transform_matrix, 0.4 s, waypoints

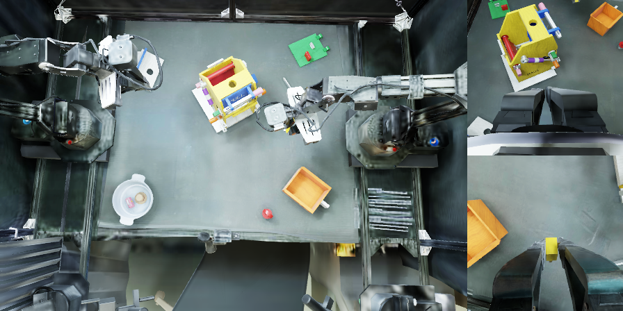R -17 -169 166, -16 26 -95, 95 29 -8, 10. L 39 197 327, 8 -65 -76, -99 -13 1, 0. Camera -267 -11 1064, 19 0 -98, 2 -100 1
right matrix: -0.255 0.953 -0.162 -0.017 0.922 0.290 0.257 -0.169 0.292 -0.084 -0.953 0.166; gripper: 0.010
left matrix: 0.103 -0.992 0.076 0.039 -0.750 -0.128 -0.649 0.197 0.653 0.010 -0.757 0.327; gripper: 0.000

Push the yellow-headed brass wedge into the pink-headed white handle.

right matrix: -0.282 0.900 -0.333 0.017 0.678 0.432 0.594 -0.052 0.679 -0.059 -0.732 0.259; gripper: 0.000
left matrix: 0.104 -0.992 0.076 0.039 -0.750 -0.128 -0.649 0.197 0.654 0.011 -0.757 0.327
